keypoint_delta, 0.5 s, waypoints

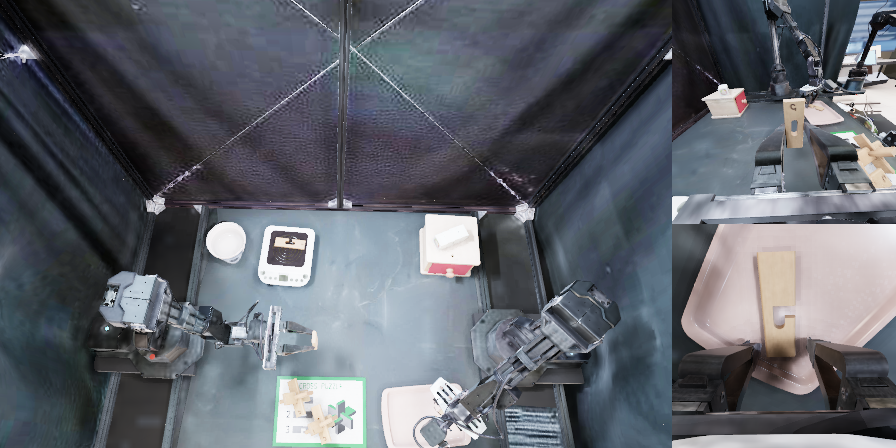R 304 1242 59, 0 100 -1, -64 0 77, 43. L -54 1102 206, 100 -1 -8, -8 0 -100, 28. Camera 1257, 0 90 43, 100 -1 0

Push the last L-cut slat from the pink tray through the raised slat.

R500504501497499506505500496 L499502498502500527498500471
